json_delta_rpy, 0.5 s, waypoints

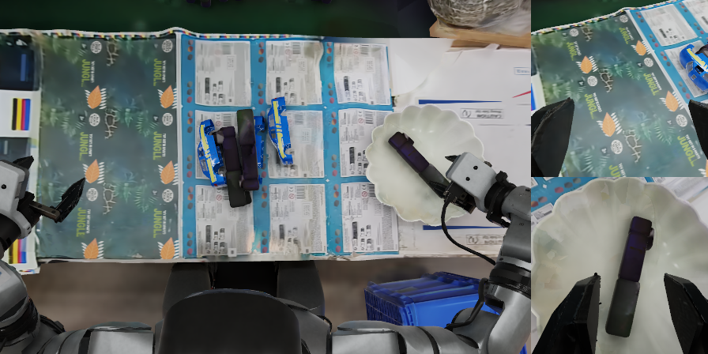R 244 -341 116, 45 43 -79, 82 -55 17, 45. L 228 279 198, 73 -33 -60, -37 -93 6, 80. Camera 143 3 872, 12 -5 -99, 0 -100 5

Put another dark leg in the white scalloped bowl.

{"right": {"position": {"x": 4.9, "y": 6.1, "z": 19.0}, "rotation": {"roll": -0.2, "pitch": -2.0, "yaw": 3.0}, "grip": 0.57}, "left": {"position": {"x": 0.0, "y": 0.0, "z": 0.1}}}
